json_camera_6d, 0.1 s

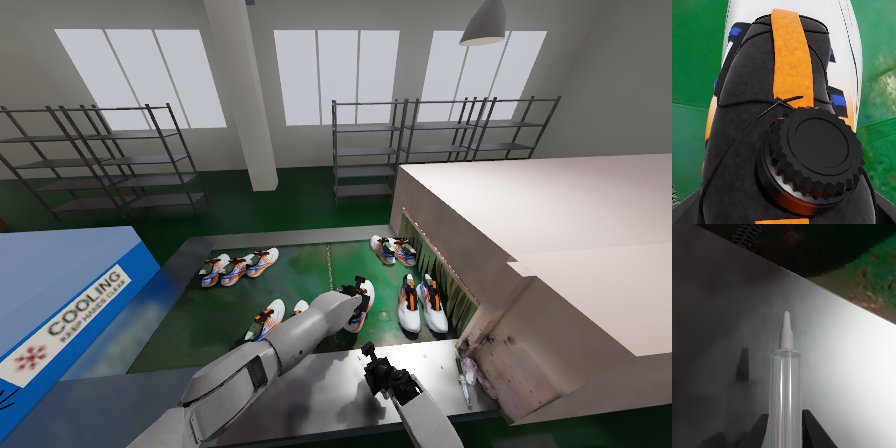R 118 543 737, -36 37 86, 83 -30 47, 14. L 99 353 890, 24 43 87, 92 18 -35, 66. Base. Camera 938, -2 -84 -54
{"right": {"position": [0.118, 0.543, 0.737], "rotation": [-0.429, -0.881, 0.198, 0.829, -0.297, 0.474], "gripper": 0.014}, "left": {"position": [0.099, 0.353, 0.890], "rotation": [0.310, -0.884, 0.351, 0.919, 0.184, -0.349], "gripper": 0.066}, "base": [0.000, 0.000, 0.000]}

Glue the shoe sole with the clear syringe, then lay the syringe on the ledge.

{"right": {"position": [0.118, 0.554, 0.745], "rotation": [-0.426, -0.883, 0.197, 0.831, -0.295, 0.472], "gripper": 0.000}, "left": {"position": [0.101, 0.370, 0.908], "rotation": [0.312, -0.880, 0.359, 0.919, 0.183, -0.350], "gripper": 0.026}, "base": [0.000, 0.000, 0.000]}
